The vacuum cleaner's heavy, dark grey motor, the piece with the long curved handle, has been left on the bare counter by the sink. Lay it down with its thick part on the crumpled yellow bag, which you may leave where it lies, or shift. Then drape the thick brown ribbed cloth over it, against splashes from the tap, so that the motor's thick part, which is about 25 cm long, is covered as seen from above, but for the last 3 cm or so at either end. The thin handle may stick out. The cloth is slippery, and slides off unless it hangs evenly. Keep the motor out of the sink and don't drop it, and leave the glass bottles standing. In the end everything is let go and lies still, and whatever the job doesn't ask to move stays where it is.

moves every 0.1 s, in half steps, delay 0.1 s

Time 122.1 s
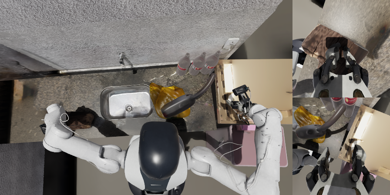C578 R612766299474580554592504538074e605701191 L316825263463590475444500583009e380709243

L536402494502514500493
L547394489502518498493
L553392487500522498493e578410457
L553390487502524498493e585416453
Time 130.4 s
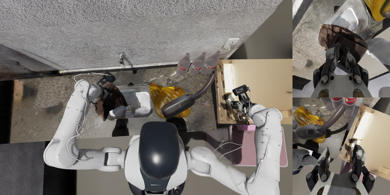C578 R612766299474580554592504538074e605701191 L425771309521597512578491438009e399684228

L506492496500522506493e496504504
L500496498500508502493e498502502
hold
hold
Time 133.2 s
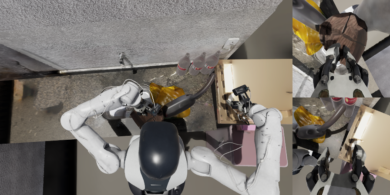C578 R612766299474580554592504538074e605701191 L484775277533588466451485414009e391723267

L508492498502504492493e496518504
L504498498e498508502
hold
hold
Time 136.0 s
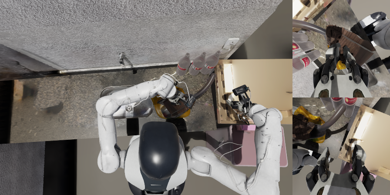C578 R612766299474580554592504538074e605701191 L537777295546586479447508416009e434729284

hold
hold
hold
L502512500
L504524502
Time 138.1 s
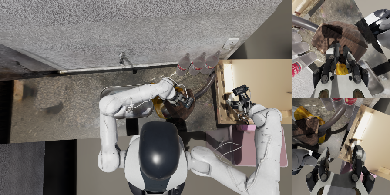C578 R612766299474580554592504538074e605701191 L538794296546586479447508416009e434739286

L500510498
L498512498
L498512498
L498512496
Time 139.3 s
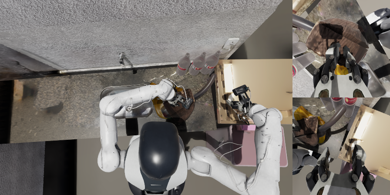C578 R612766299474580554592504538074e605701191 L538799296546586479447508416009e433742286

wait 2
L496502496
L494502496
L492502494
L494502496
L496502498
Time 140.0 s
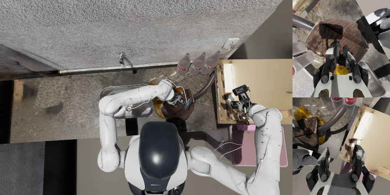C578 R612766299474580554592504538074e605701191 L537799295546586479447508416009e432742286

hold
hold
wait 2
L500500500500500500540
L500500500500500500540
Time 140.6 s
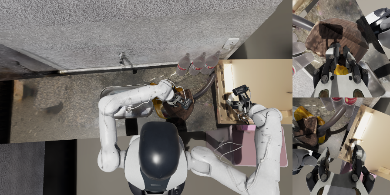C578 R612766299474580554592504538074e605701191 L536799295546586479447508416012e432742286

L500500500500500500540
L500500500500500500525
L500500500500500500512
hold
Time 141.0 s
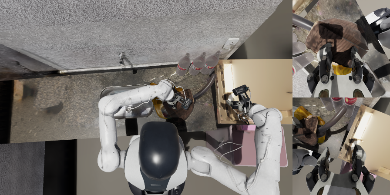C578 R612766299474580554592504538074e605701191 L536799295546586479447508416058e432742286

hold
hold
hold
L492452500
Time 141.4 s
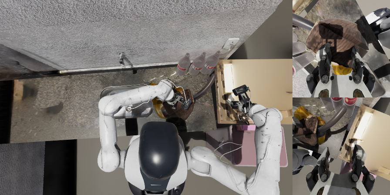C578 R612766299474580554592504538074e605701191 L536799295546586479447508416060e431741286

L484406499
L464384506
L446394507
L438398508
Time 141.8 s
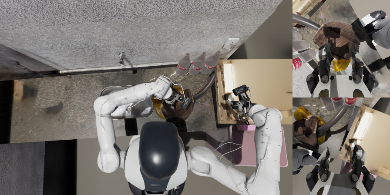C578 R612766299474580554592504538074e605701191 L531783294546586478447506415060e427732284

L438396506
L438396506
L438398506
L464438504
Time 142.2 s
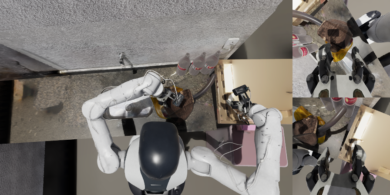C578 R612766299474580554592504538074e605701191 L518763294546586478447506416060e418721280

L488478507
hold
hold
hold
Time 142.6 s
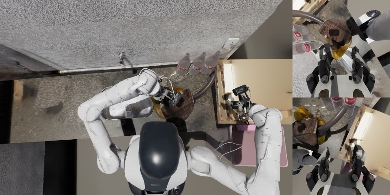C578 R612766299474580554592504538074e605701191 L515758295546586479447508415060e415718278

hold
hold
hold
hold
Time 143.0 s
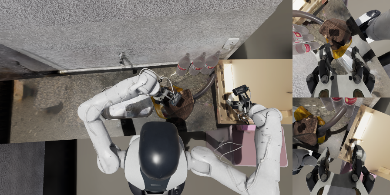C578 R612766299474580554592504538074e605701191 L515758295546586479447508416060e415718278

hold
hold
hold
hold
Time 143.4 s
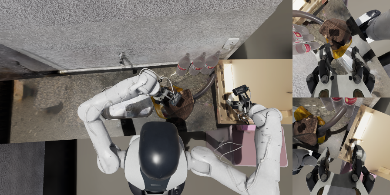C578 R612766299474580554592504538074e605701191 L515758295546586479447508416060e415717278

hold
hold
hold
hold
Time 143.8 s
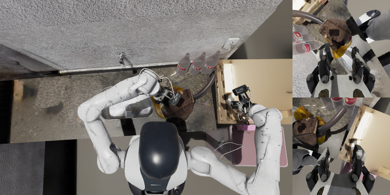C578 R612766299474580554592504538074e605701191 L515758295546586479447508416060e415717278

done
